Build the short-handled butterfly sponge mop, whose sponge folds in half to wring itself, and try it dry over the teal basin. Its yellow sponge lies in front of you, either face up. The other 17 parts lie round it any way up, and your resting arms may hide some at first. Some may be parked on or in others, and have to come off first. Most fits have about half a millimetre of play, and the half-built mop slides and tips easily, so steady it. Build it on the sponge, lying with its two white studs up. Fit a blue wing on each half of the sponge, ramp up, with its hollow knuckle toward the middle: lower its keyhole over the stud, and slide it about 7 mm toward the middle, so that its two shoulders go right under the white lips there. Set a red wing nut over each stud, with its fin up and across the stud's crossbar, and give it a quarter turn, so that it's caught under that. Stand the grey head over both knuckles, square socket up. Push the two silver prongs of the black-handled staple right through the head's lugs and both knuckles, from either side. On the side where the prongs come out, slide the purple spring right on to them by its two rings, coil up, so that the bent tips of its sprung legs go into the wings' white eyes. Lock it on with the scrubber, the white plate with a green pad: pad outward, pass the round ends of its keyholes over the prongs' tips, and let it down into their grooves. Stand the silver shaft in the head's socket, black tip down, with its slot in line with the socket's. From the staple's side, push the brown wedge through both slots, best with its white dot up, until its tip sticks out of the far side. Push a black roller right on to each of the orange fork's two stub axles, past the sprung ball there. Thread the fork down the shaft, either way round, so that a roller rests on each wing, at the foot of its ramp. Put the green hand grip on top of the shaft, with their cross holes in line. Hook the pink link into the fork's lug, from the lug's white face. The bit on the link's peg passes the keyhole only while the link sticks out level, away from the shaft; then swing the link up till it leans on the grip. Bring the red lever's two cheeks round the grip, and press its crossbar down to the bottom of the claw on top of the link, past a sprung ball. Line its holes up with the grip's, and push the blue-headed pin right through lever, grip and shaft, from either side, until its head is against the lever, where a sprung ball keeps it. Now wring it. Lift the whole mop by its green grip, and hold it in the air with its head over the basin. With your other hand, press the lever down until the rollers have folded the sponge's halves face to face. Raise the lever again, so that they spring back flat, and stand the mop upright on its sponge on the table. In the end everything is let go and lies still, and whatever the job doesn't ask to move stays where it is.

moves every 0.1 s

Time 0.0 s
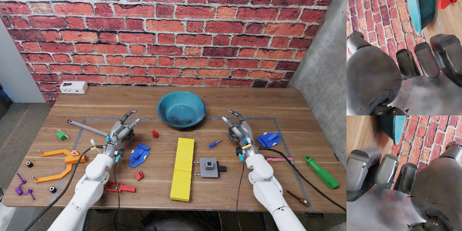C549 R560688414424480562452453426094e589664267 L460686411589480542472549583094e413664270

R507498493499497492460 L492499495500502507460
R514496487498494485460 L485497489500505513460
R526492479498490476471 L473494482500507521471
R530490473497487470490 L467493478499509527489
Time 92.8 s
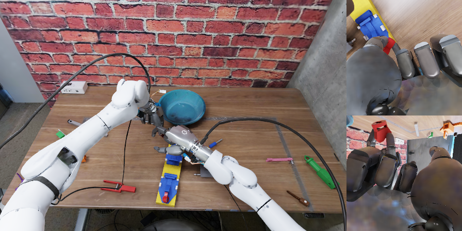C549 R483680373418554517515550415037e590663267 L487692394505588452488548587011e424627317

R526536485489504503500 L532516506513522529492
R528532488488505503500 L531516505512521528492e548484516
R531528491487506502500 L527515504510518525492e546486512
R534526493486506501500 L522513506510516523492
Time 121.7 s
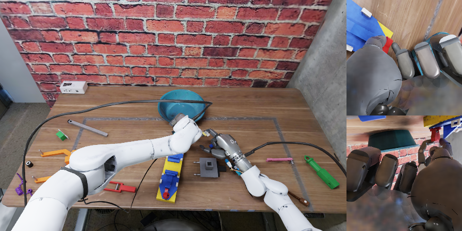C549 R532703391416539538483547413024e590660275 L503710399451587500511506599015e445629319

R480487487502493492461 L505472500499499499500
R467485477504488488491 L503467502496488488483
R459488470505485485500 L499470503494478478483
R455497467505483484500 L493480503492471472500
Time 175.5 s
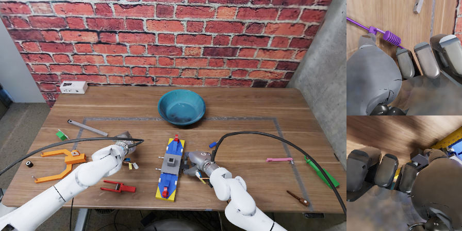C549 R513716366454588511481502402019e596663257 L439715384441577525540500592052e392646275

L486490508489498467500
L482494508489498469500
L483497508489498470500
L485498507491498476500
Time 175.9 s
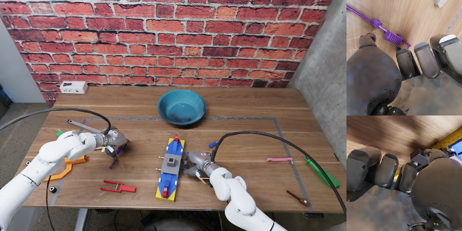C549 R513716366454588511481502402019e596663257 L437713384489599506539499592052e387638275

L486497509493498482500
L494498506496499490500
L496498506499499497500
L500498503
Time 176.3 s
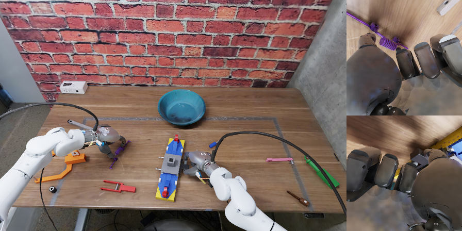C549 R513716366454588511481502402019e596663257 L435713386501600500538500593052e387637279

L501498502
L501499502
L500499502
L500499502
L500499502
L500499502
L500498502
L500499502
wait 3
L501502501500501501500
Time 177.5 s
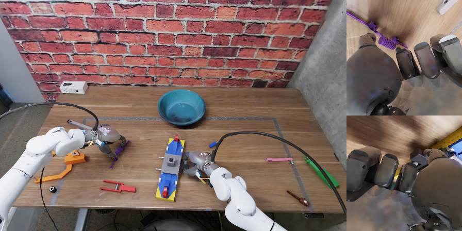C549 R513716366454588511481502402019e596663257 L435713386501600500538499593052e388637279

L502504502500502501500
L503504502
L501503502
L500501501500501500460
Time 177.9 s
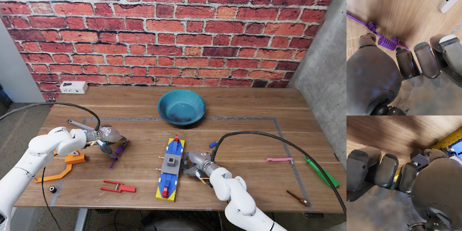C549 R513716366454588511481502402019e596663257 L436714387500600500540500592052e389638280

L500500500500501500460
L500500501500500500470
L500500500500500500474
L500500500500500500474
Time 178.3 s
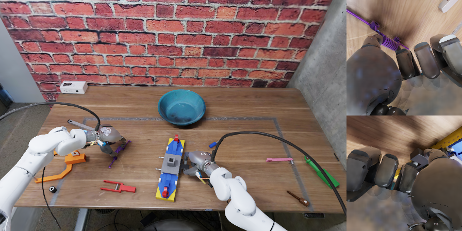C549 R513716366454588511481502402019e596663257 L436715387500600500540500592029e389638281

L500500501500500500474
L500500501
L500499500
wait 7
L499490500
L500480500
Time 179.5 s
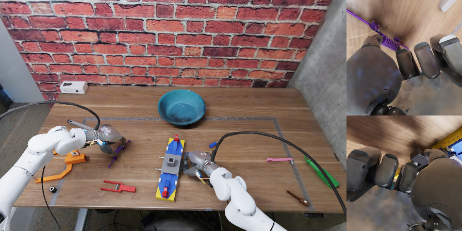C549 R513716366454588511481502402019e596663257 L436714386501600499540500591029e388637281

L512478498501498501490
L525481494500496501490
L545493484499494500490
L555501481499492500490
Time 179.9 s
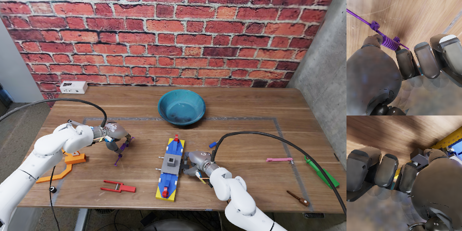C549 R513716366454588511481502402019e596663257 L446706384499600500532501595029e388639277

L565506477498492499490
L568506476498492499490
L563505478499493499490
L558504480499494499490
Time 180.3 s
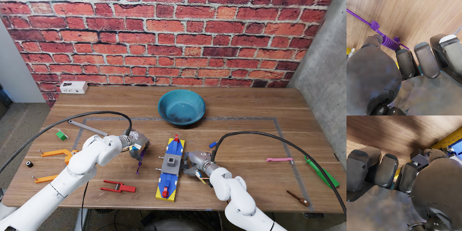C549 R513716366454588511481502402019e596663257 L468708376498600498519503598029e395650274

L544503485499495499490
L536502488499497498490
L519502494
L508501497
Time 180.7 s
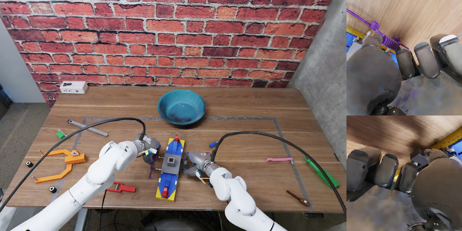C549 R513716366454588511481502402019e596663257 L478709372499600497515503599029e402655274

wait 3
L501500500
L502501499
L503501499501499500490
L504501499
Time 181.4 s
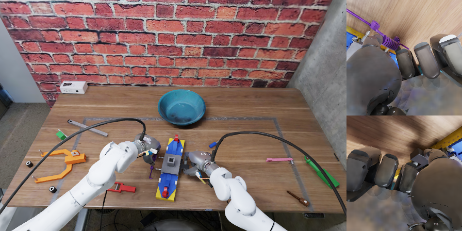C549 R513716366454588511481502402019e596663257 L479709372499600497514503599029e402656274

L505502498
L504501499
L503500499
L503500499
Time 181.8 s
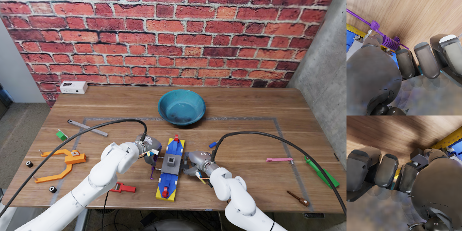C549 R513716366454588511481502402019e596663257 L480709372499600497514503599029e402656273

L504500499
L504500499
L504500500
L504500500
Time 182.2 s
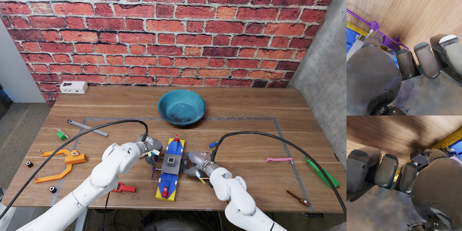C549 R513716366454588511481502402019e596663257 L481710371499600497514503599029e403657273

L504500500
L504499501
L504499500
L504500500
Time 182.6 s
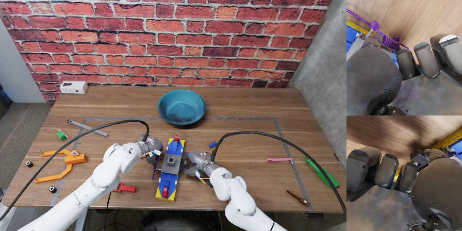C549 R513716366454588511481502402019e596663257 L482709371499600497514503599029e404657274

L505500500
L506500499
L507500499
L508500499
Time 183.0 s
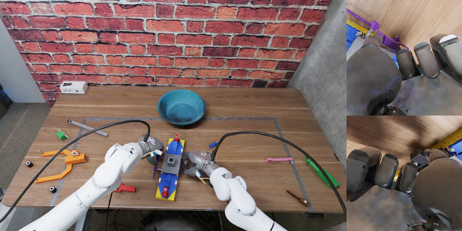C549 R513716366454588511481502402019e596662257 L482709372499600498514503599029e404657274

L509500498
L510500498
L510500497
L511500497
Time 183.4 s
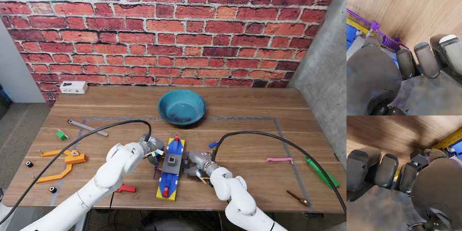C549 R513716367454588511480502402019e596662257 L483709372498600498513502599029e405658274

R498500499 L500500500500500500490
R498500499
R497500499
R498500499
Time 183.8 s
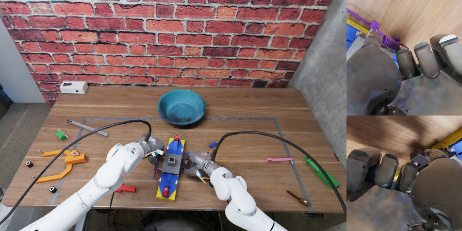C549 R513716367454588511480502402019e596662257 L483709372498600498513502599029e405658275

R498500499
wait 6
L503500500
L504500499
L506500499501501499490
L507500498
L508500497
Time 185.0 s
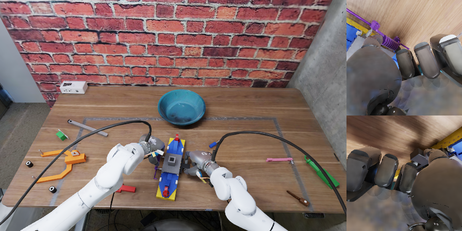C549 R514716367454588511480502402019e596662257 L483709372498600499513502599029e405658274

R498500499 L509500497501501498490
R498500499 L509500497
L503500499
L501500500
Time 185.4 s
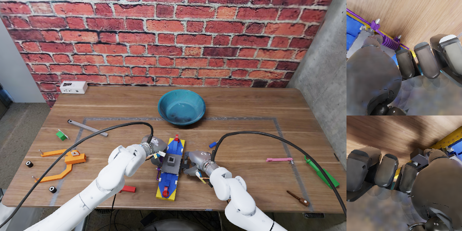C549 R513716367454588511481502402019e596663257 L486709371501600499514501599029e406658274

L502500500
L502500500
L503500499
L503500499
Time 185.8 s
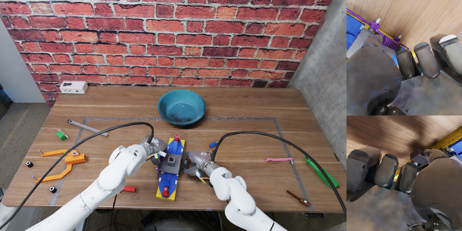C549 R513716367454588511481502402019e596663257 L486709371500600499514501599029e406659274

L504500499
L505501499
L505501499
L505501498
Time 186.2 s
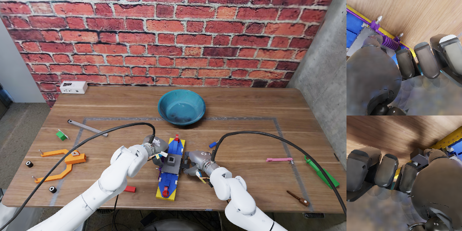C549 R513716367454588511481502402019e596663257 L488709371501600500514500599029e407659274

L503500499
L504500499
L505501498
L506501498
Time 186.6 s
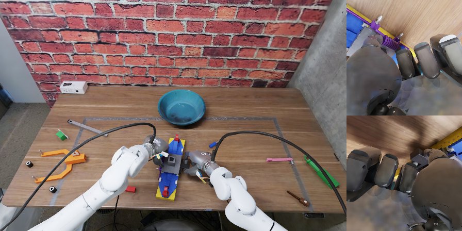C549 R513716367454588511481502402019e596662257 L488709371500600500513500599029e408659274

L507501498
L506500498
L505500497
R498500499 L505501497
R498500499 L505501497
R498500499 L505500497
R498500499 L505500497
R498500499 L505500497
R498500499 L505500497
R498500499 L505500497
R498500499 L505500497
R498500499 L503500499
R498500499 L501500500500500500490
R498500499 L501500500500500500517
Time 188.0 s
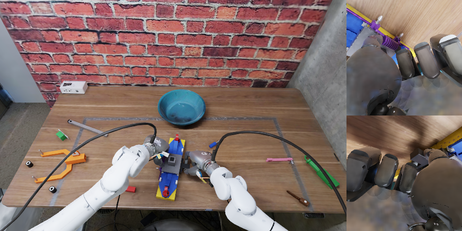C549 R513716367454588511480502402019e596662257 L488709371500600500513500599029e408660274

R498500499 L501500500500500500517
R498500499 L501500500500500500515
hold
R502499501
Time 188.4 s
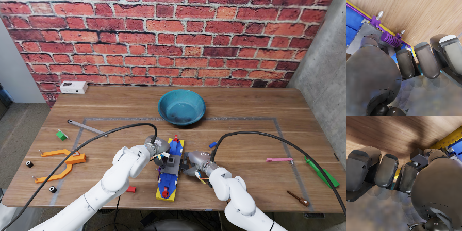C549 R512716366454588511481502402019e596663257 L489709371500600500514500599040e408660274

R502499501
R502499501
R502500502
R502500502
R502500501
R502500501
R502500501
R502500501
R502500501
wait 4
L500488500
L500476500
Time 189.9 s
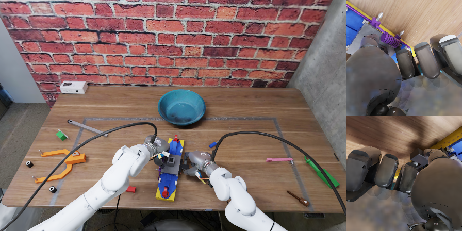C549 R513716366454588511481502402019e596663257 L489707370499600499513501599040e408659275

L488472508500498499516
L473476515499496498516
L454489523499492498509
L444499528499490498500
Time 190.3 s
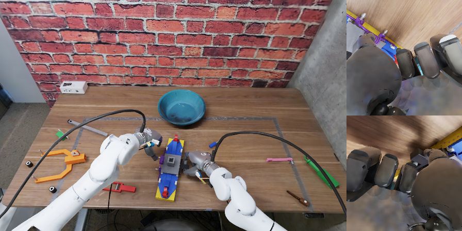C549 R513716366454588511481502402019e596663257 L478700377503600498507502600055e404656276

L438508528498489498500
L437510527497488497500
L435509527498487496500
L434509527499487497500
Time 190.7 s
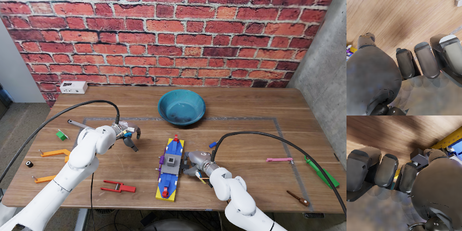C549 R513716366454588511481502402019e596663257 L455702389509600496491505599056e399652276

L433509525500486497500
L434508523500486496500
L433506521500485496500
L433505520501485496500
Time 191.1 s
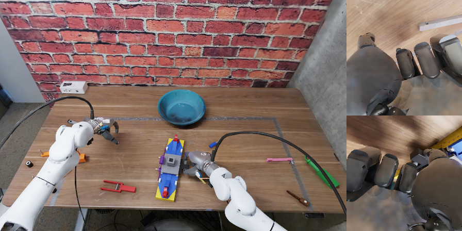C549 R513716366454588511481502402019e596663257 L430705399515599499472506596056e396650275

L434503519502485496500
L433503518502485496500
L433501516503484497500
L432499514504484497500
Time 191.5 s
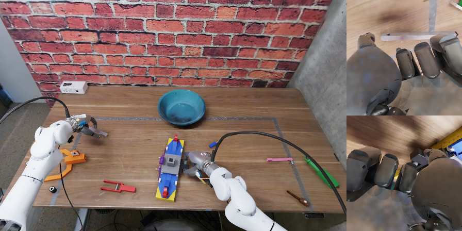C549 R513716366454588511481502402019e596663257 L404706406520598506453504588056e395648276

L433498511505484496500e493492501
L432498509505483496500e494492502
L432498505505483498500
L435497504505484498500
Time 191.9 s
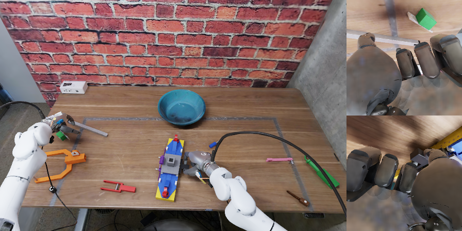C549 R513716366454588511481502402019e596663257 L379705410522596518434501575056e393646277

L443498501505485498500
L451498499505486498500
L465500498504490498500
L474502497503492498500
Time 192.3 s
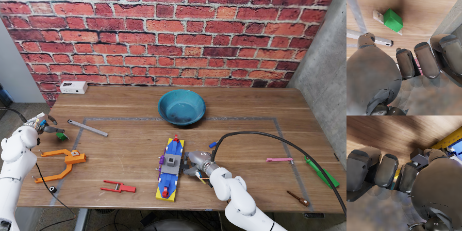C549 R513716366454588511481502402019e596663257 L361704411520594527423498563056e393645277

L487502498502496499500
L496501499
hold
L500502499
L500502499
L500502499
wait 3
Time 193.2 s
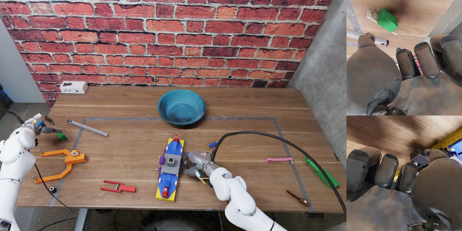C549 R513716366454588511481502402019e596663257 L359704410520594529421498562056e393646277

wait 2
L498509498
L496518496499500499500
L496523494
L497519496499500498500
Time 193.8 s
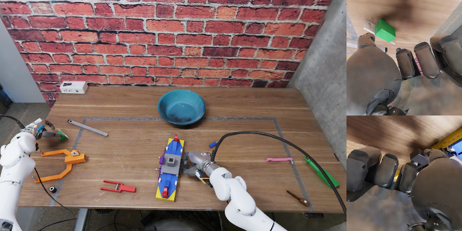C549 R513716366454588511481502402019e596663257 L357711409521594528421500562056e394646278

L498513498
L499510500
L501508503
L502507504
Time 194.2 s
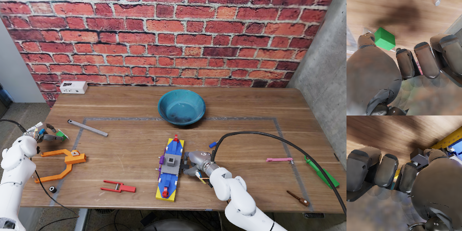C549 R513716366454588511481502402019e596663257 L357716408522594528421501562056e395647279

L501505503
L501505503
L502505504
L502503504
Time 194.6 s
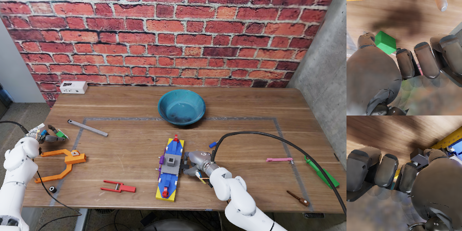C549 R513716366454588511481502402019e596663257 L358719409522594527421501562056e396647281

L501501503
L500501503
L500500502
L501499502
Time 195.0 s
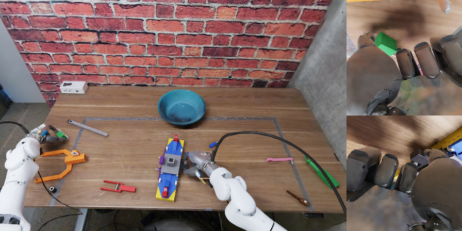C549 R513716366454588511481502402019e596663257 L358720409522594527421501562056e397647281

L501498502501500500460
L501498502501500500460
L500498501500500501465
L500498501500501501466
